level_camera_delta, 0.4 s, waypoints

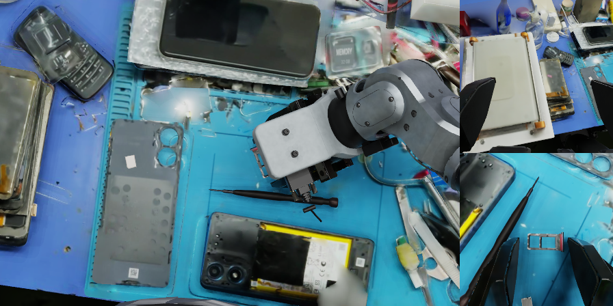R 50 848 73, -60 76 -24, -36 1 93, 40. L -293 588 11, 29 58 76, 94 -2 -34, 82. Camera 860, 1 100 9, 100 -1 0

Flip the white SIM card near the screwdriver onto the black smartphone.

R500480500498497508478
